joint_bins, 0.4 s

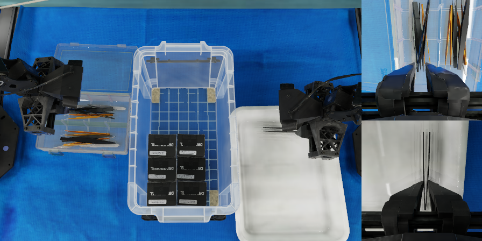R joints -16 -15 64 9 28 -22, 50 -250 29, 1 23 -97, 100 -3 1, 6. L joints 28 -20 64 -12 31 39, 88 256 50, 3 -29 -96, -100 3 -4, 14. Camera -163 -2 766, 30 2 -95, 2 -100 -1

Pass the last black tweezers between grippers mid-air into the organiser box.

117 91 90 128 206 123 0 75 98 102 213 170 26 152
